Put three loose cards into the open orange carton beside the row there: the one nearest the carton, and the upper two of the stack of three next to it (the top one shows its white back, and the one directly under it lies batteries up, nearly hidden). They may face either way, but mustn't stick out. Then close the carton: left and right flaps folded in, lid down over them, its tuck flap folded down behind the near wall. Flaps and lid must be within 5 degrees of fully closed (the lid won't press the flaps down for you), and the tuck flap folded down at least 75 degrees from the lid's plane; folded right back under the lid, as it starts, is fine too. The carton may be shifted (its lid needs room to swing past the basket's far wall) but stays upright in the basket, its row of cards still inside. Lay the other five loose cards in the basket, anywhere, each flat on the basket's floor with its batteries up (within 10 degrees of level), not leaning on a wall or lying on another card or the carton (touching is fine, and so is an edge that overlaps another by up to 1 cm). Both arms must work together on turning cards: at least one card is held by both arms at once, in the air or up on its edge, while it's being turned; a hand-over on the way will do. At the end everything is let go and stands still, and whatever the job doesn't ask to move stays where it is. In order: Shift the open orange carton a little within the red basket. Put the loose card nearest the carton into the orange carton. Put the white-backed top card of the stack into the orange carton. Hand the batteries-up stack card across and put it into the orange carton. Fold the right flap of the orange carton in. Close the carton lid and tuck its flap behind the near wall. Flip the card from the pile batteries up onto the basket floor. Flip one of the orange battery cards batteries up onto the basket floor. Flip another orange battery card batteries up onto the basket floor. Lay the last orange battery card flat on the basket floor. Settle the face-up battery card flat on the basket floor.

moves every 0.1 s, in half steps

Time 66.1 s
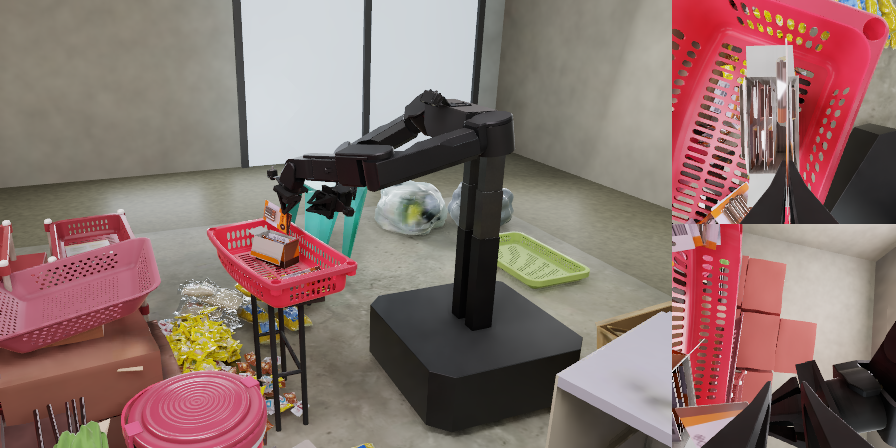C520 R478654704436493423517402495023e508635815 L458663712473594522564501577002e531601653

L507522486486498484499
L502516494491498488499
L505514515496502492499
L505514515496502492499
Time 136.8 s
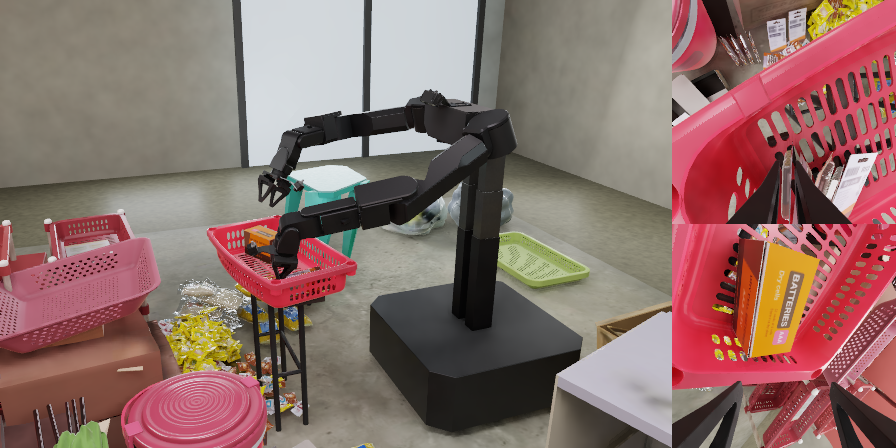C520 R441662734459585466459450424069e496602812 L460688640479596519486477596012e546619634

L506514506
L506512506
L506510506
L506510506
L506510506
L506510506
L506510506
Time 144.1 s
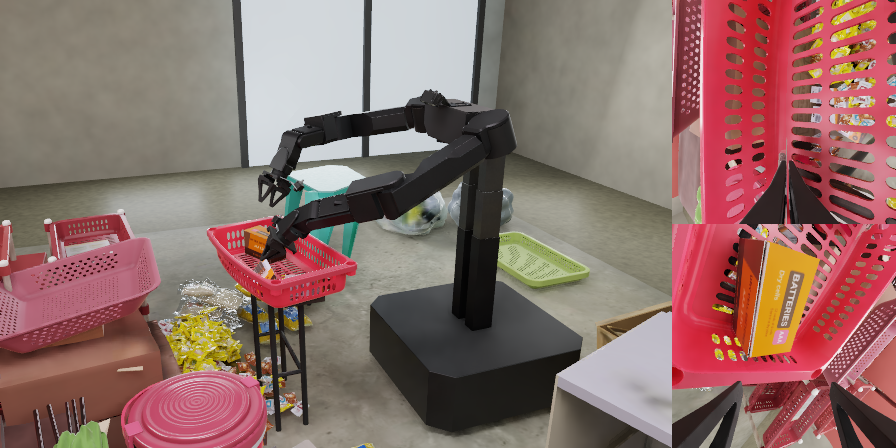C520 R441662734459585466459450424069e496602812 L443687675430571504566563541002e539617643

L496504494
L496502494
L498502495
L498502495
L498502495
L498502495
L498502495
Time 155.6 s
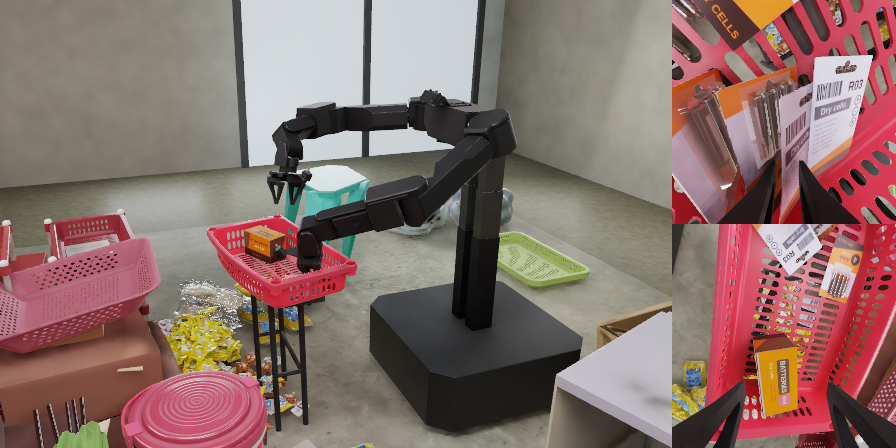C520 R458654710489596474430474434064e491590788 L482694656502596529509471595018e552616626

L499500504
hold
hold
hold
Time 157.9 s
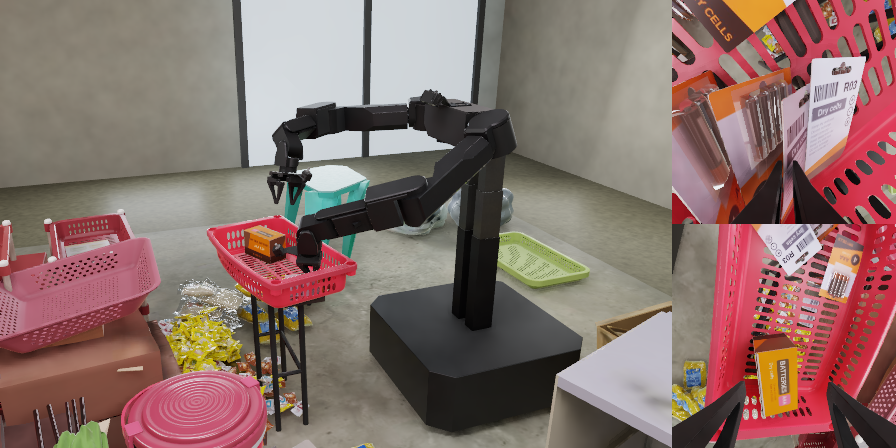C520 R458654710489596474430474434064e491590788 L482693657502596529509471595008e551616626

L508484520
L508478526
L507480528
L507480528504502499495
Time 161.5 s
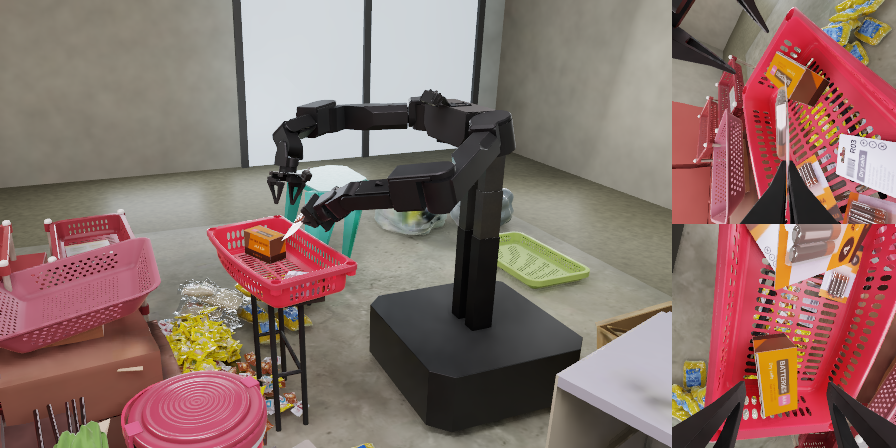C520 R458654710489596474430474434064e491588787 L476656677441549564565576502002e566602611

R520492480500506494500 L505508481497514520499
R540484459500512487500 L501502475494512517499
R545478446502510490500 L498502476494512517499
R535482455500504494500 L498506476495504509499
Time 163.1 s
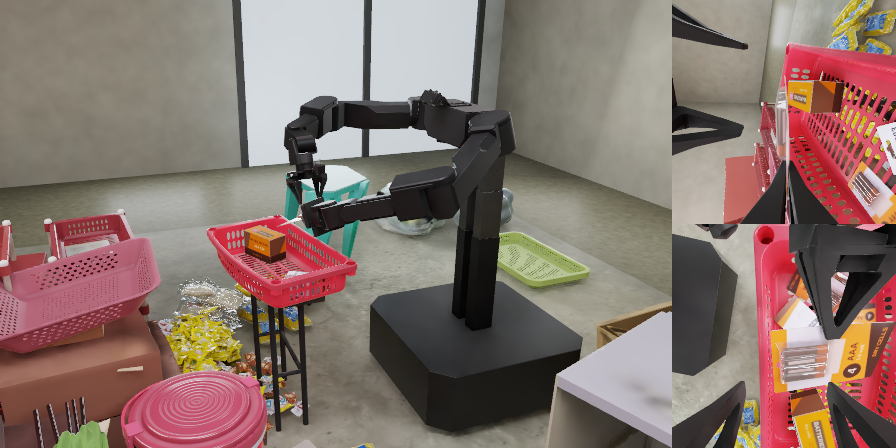C520 R480645688515596475415500448064e492583770 L476653675449532580529594481002e567606611

R479502482500502487500 L499510496496512511499
R481504487501502492500 L499514497495506507499
R482506491502504494500 L499514497497504503499
R486510493501502492500 L503510499498506506499
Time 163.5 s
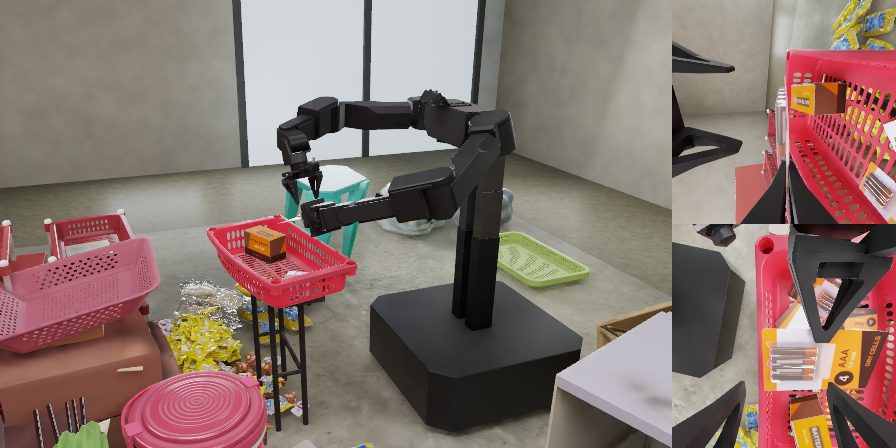C520 R478644686522594475415505447064e493583766 L476653675452530582522595478002e566606611

R488510493 L499512497
R491512495 L501514498
R498514499 L501512498
R499514497 L503510499
R499514497 L503510499
R499512497 L503510499
R499512497 L503510499
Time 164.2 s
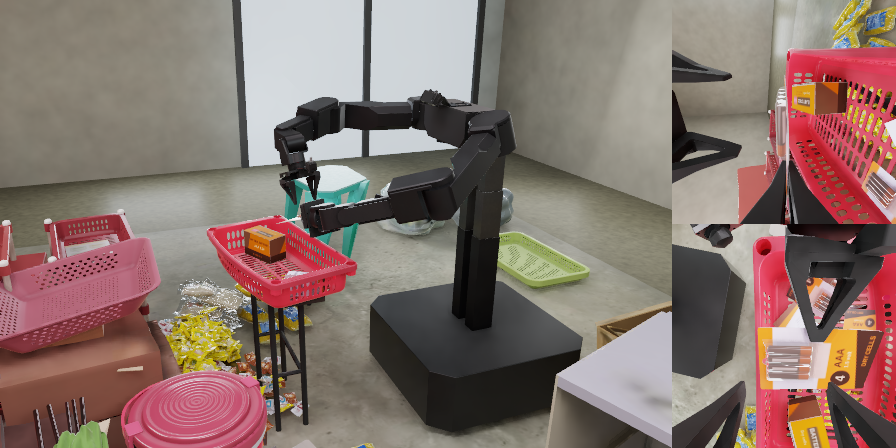C520 R477644686522594475415506448064e493583764 L476653675452530583521595478002e566607612

R499512497 L503510499
R499512497 L501508498
R501512498 L499504497
R501510498
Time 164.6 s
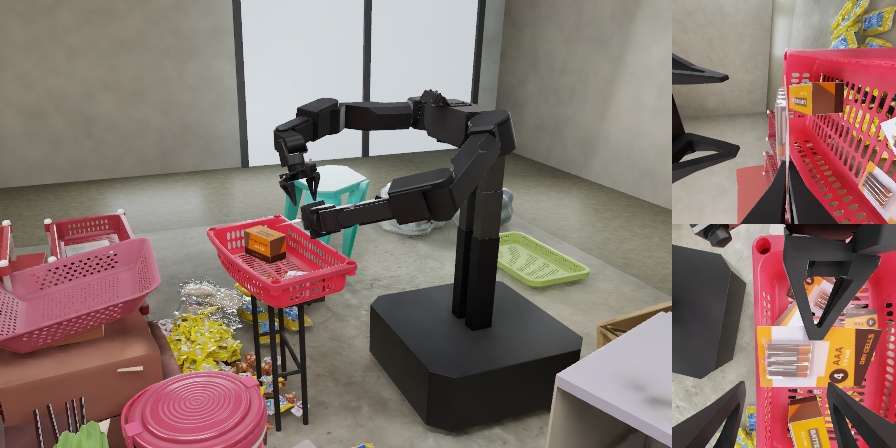C520 R477645686523594475415507448064e493584764 L476654675452530583521595477002e566607612

R501506498
hold
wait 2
R502518494499502497500
R503532491498502495500
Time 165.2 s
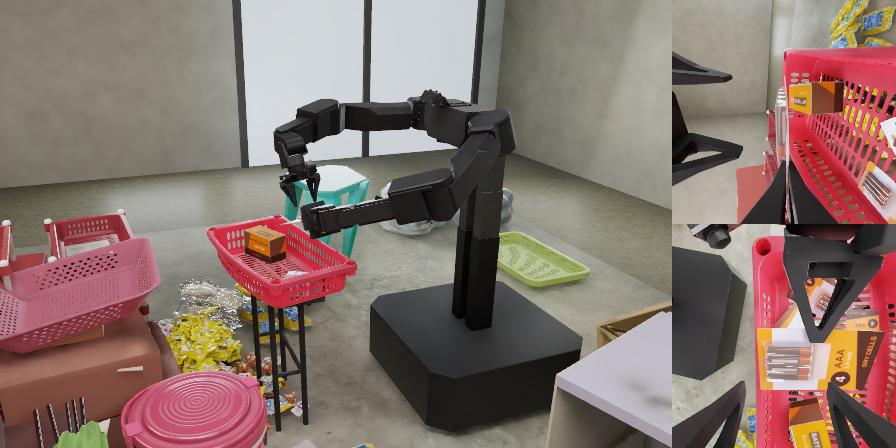C520 R477647685524594474415508448064e493585763 L476655675452531582521595477002e566607612

R502530494
R502524494
R500514494
R501514492499502497500
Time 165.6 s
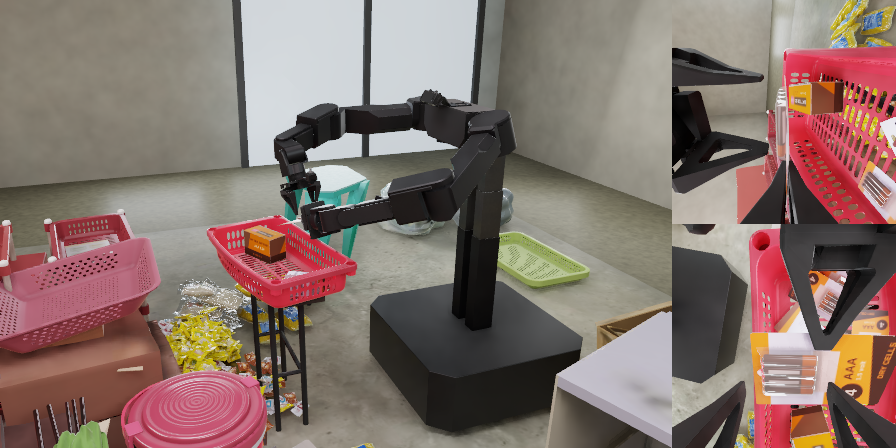C520 R478652685525594475415509449064e493589762 L476655675452531582521595477002e566607612

R503512492
R503510492
R502510494
R504512495
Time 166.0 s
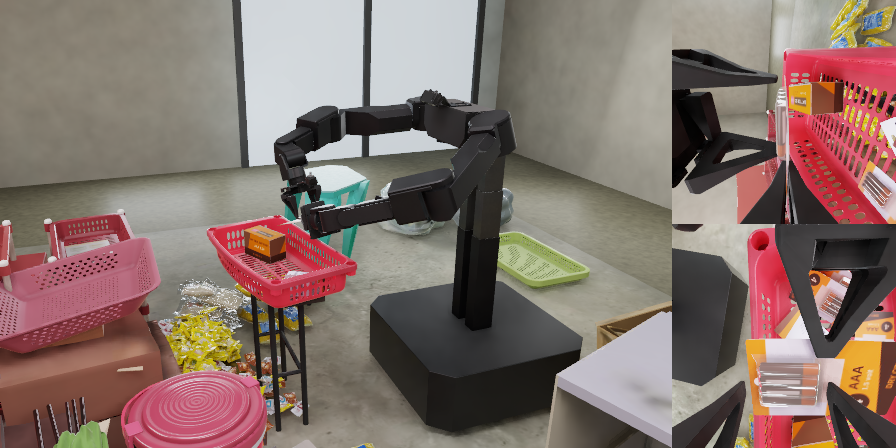C520 R478655684526593475415510449064e493590761 L476655675453531582521595477002e566607612

R504508495
R502504494
R502504494
R502504494
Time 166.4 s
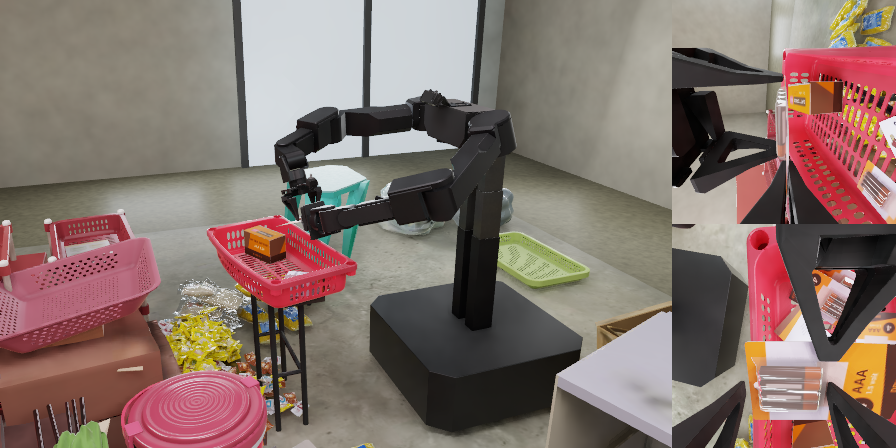C520 R479656684526593475415510449064e493591761 L476655675452531582521595477002e566607612

R502502494
R501502496
R501502496 L501498503
R501500496
R501500496
R501500496
R501500496
R501500496
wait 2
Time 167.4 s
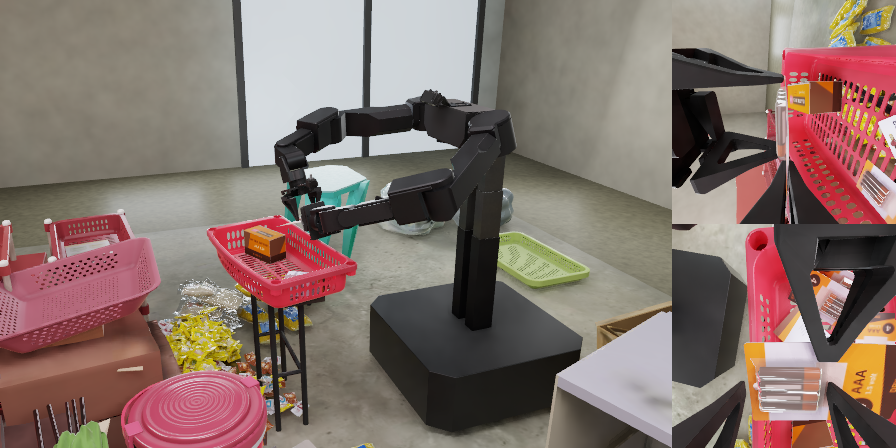C520 R479656683526593474414510449064e493591760 L476655674452531582521595477002e566607612

hold
R503500499500498500472
R503500499500498500472
R500502500500500500485
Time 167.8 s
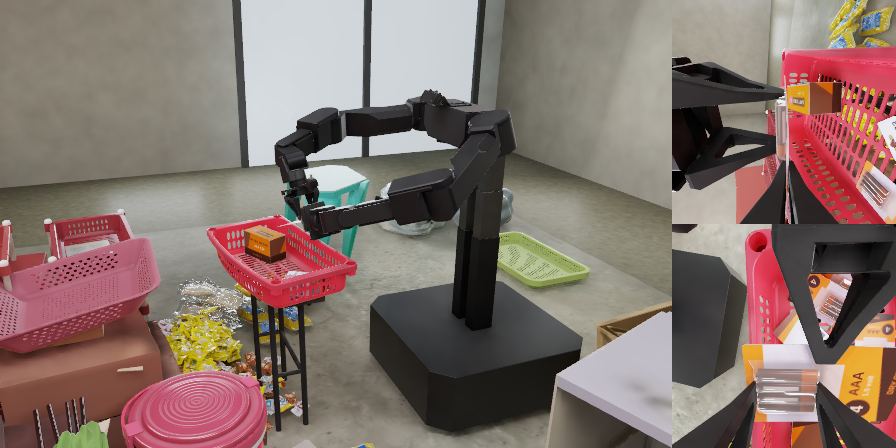C520 R479656683526593474415510449045e493592760 L476655675453531582522595477002e566607612

R500500500500500500491
R500500500500500500491
R500500500500500500491
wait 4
L500498500500500500518
L500498500500500500518
L500500500500500500515
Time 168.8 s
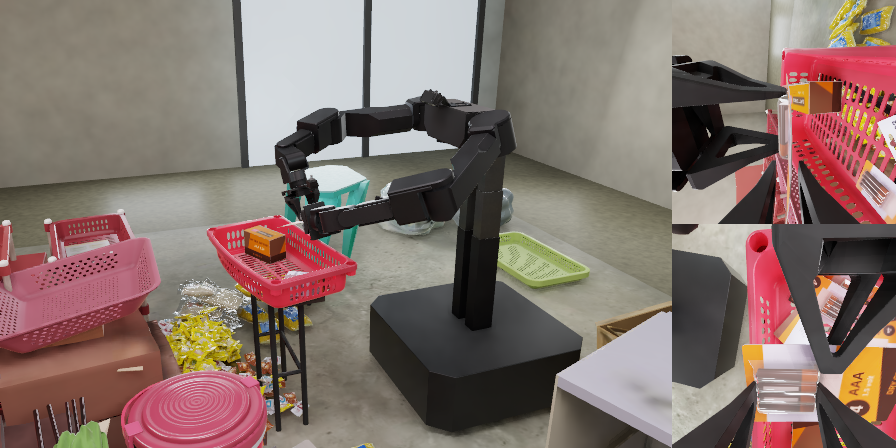C520 R479657683526593474415510449045e493592760 L476655674452531582522595477018e566607612

R497498503
R497496503
R497496503
R497498503
R497496503 L514492479
R497498503 L525484460
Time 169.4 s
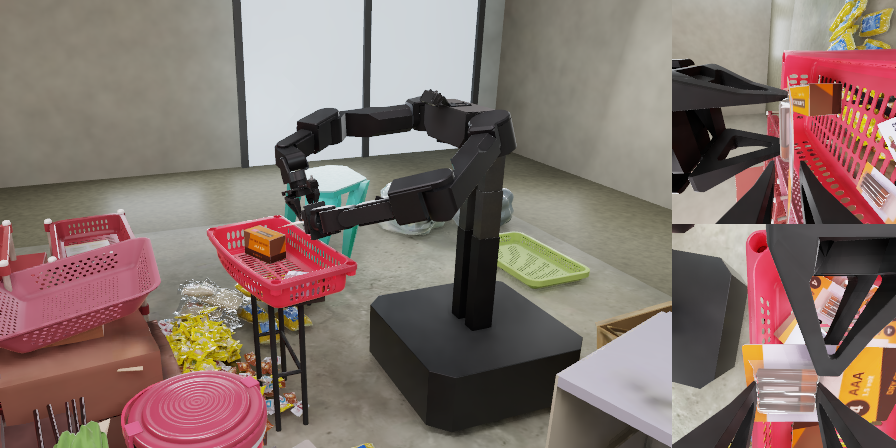C520 R479657683526593474415510449045e493592760 L477655674454531583521595477019e567607611

R486518522496494505490 L533488438
R473538539490486509490 L534492423
R481530534493492502490 L521496448
R468536542505506504490 L512496472
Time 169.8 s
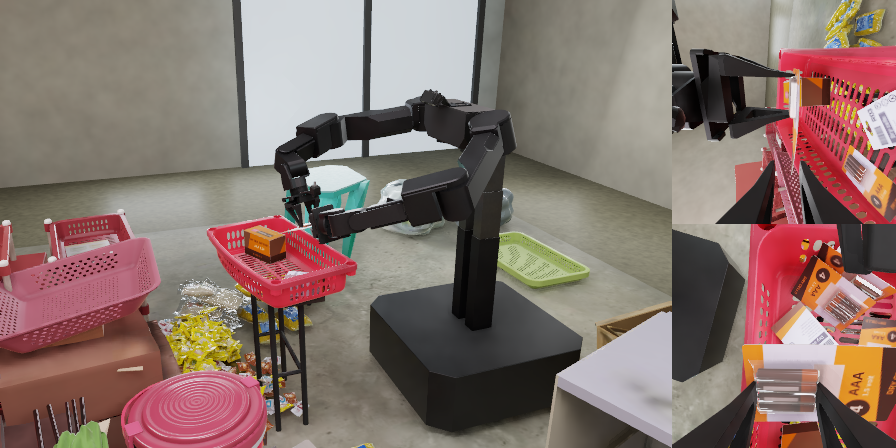C520 R478664686524594474420504441045e493597762 L482654664452531582522595477019e573605607

R457542542511506510490 L509498486
R462546541511504510490 L510498484
R467558539515508512490 L506498483
R470562536517508512490 L506500483
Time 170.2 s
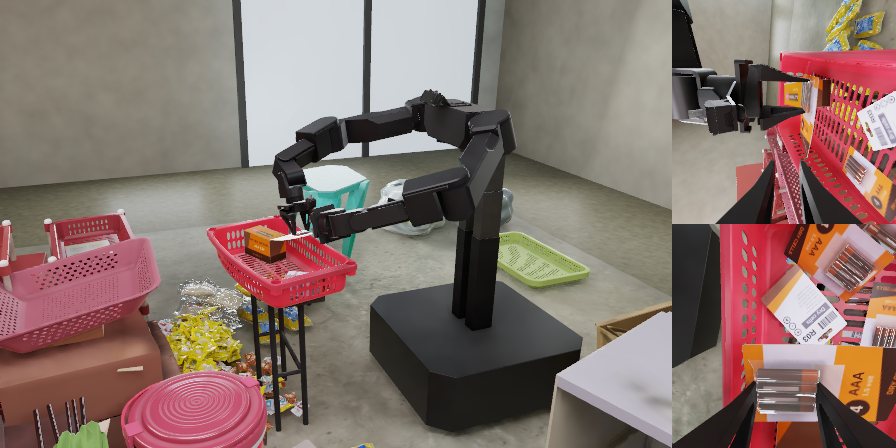C520 R472673692515597482418502443045e493600762 L483654664453531583521595477019e574605607

R469560538517506512490 L505500487
R471564534519506513490 L505500487
R480566527519506513490 L505500487
R484558520516504510490 L505500487
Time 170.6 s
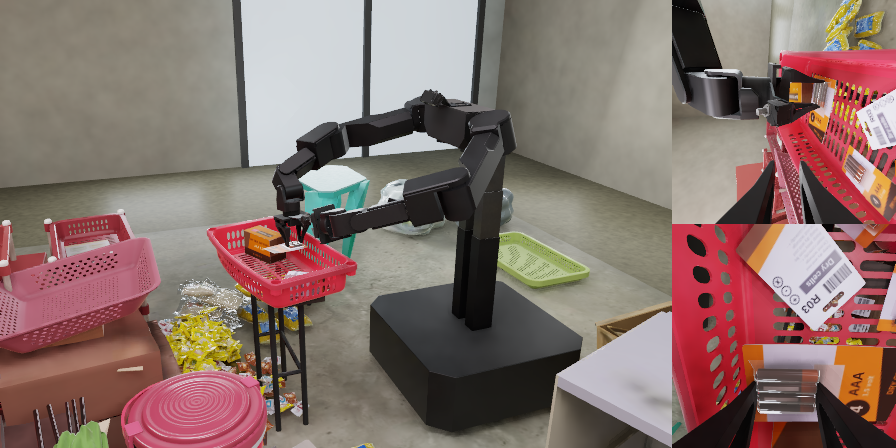C520 R467686698505600493416501446045e494605759 L484654663453531583522595477019e574605606

R489552519511502506490 L502500490
R486544516509504505490
R488538515507504505490
R492530510505502504490
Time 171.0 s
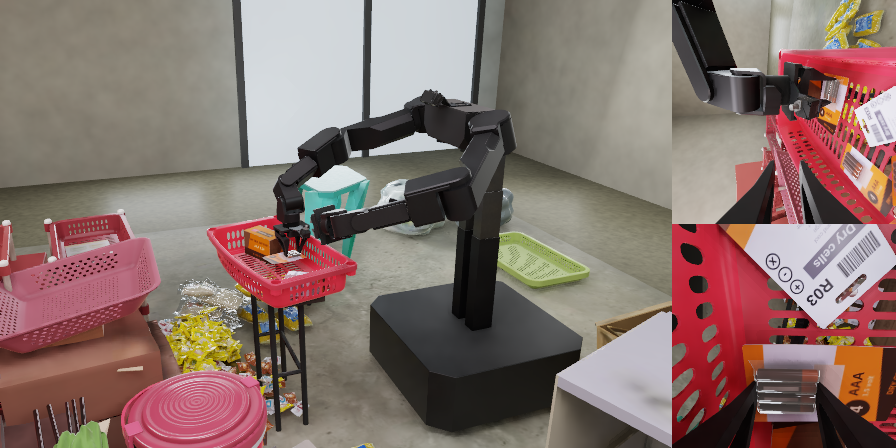C520 R465694700502600498415500447045e495609756 L484654662453531582522595477019e575605606

R495522507
R494518506
R495518507
R497518508
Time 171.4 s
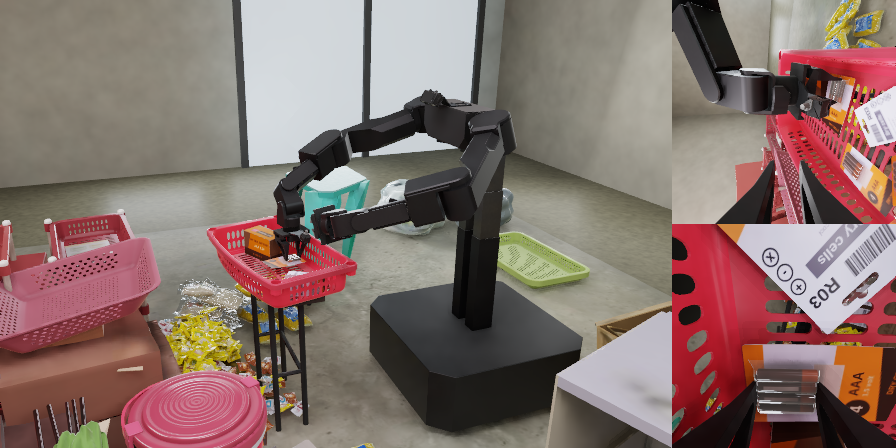C520 R465698700502600498415500447045e496610754 L484654662453531582522595477019e575605606

R495516507
R496514505
R496514505
R496510505
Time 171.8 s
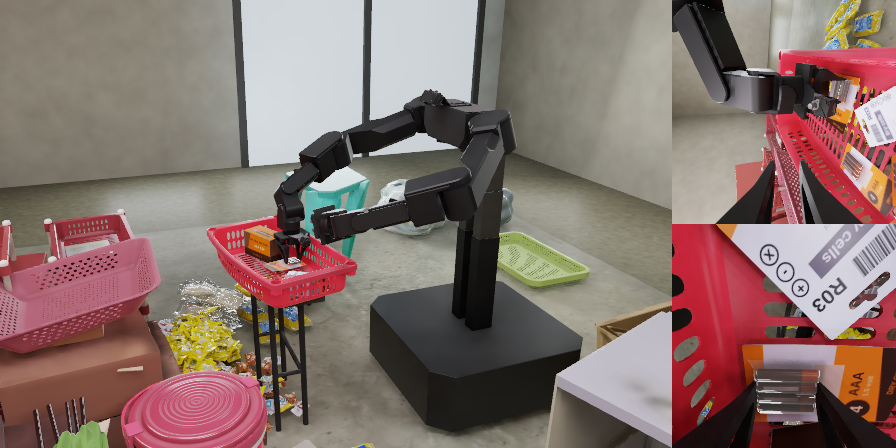C520 R465700700502600498415500447045e497612752 L484654662453531582522595477019e575605606

R495506507
R495500507
R495500507
R496500505
R496500505
R496500505
R496500505
R496500505
R496498505
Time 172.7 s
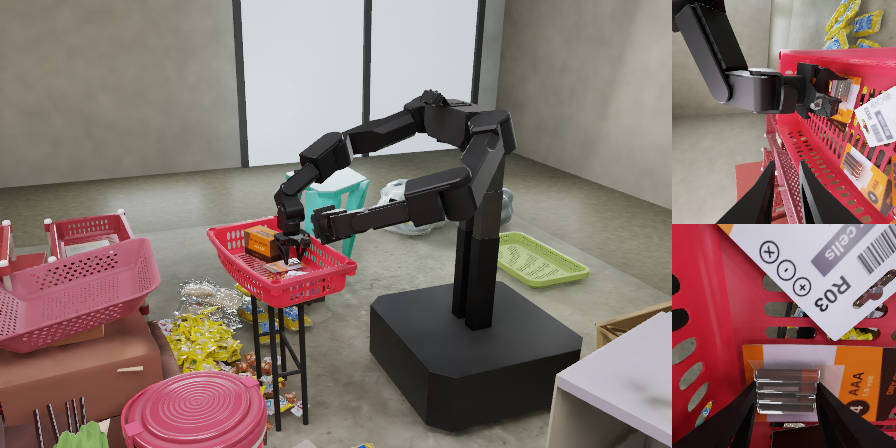C520 R465701700502600498415501447045e497612752 L484654662453531582522595477019e575605606

R497498503
R497498503
R497498503
R497498503
R494506504501500498490 L499502497503488491540
R494514504502500494490 L497502497507474481540
R492512504 L504494499513470477540
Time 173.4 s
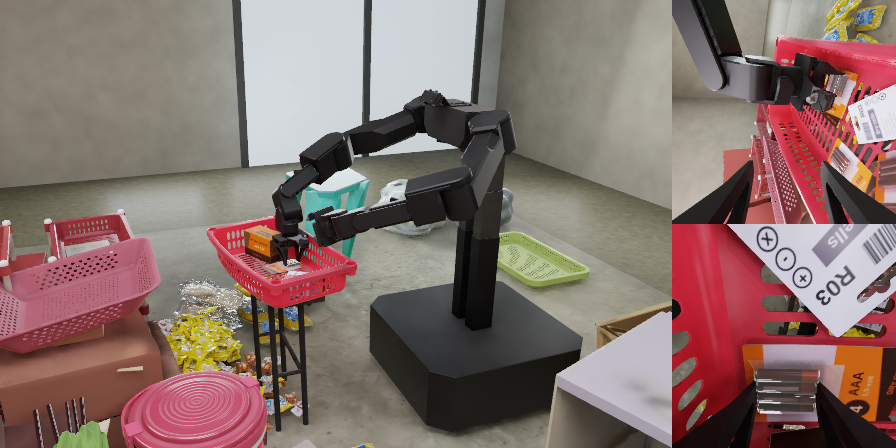C520 R464702701503600499415502447045e498612749 L483656662446535576534592482058e576605606

R496510499 L505490498512472479540
R499508502 L501486496511472481530
R500506506 L501486498513472481514
R502504501501500498514 L503488499513472481500
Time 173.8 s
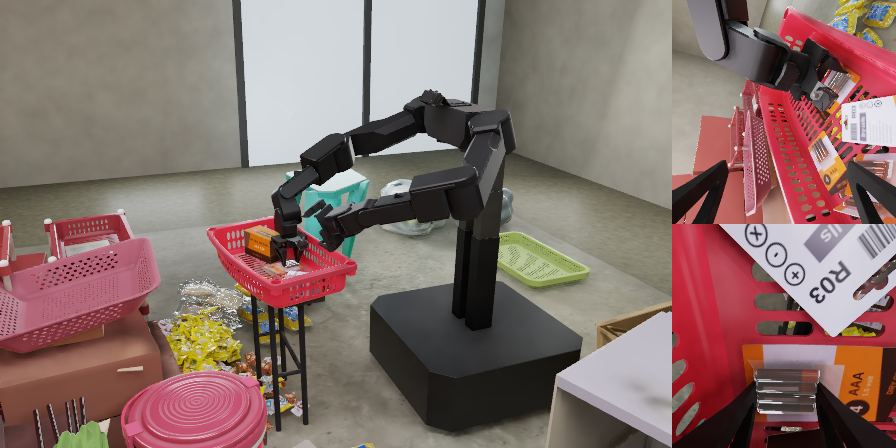C520 R463703701504600499415502448046e499612747 L482656661435539565551586498093e578604604

R505502498501498498512 L504492495512472479500
R502502501502500501509 L503494499512472479500
R503502497 L500494500512470479500
R504472499499500497500 L495494513512472479500
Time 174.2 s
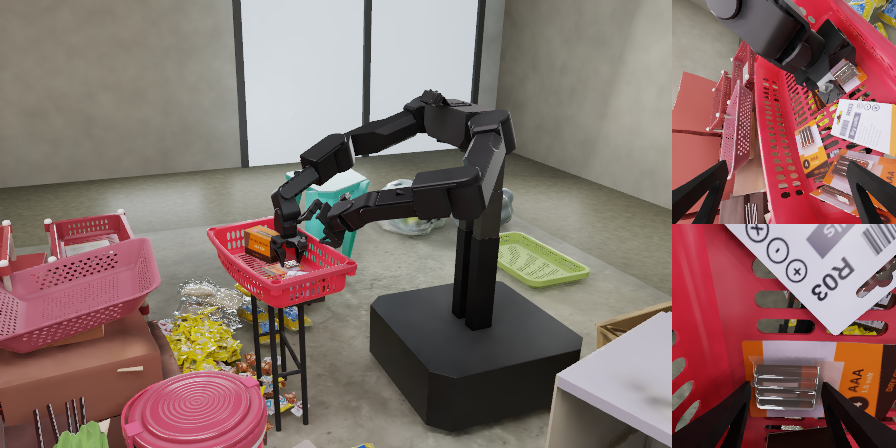C520 R463703702503600501415503448056e499612747 L481657659429547552563576517093e579604604

R504442501498502495500 L492498523511476481500
R500446500493502495500 L492498527509486488500
R479434516491510497500 L485502548509488486500e476524515
R486424522487518489500 L479504558513480481500e465530521
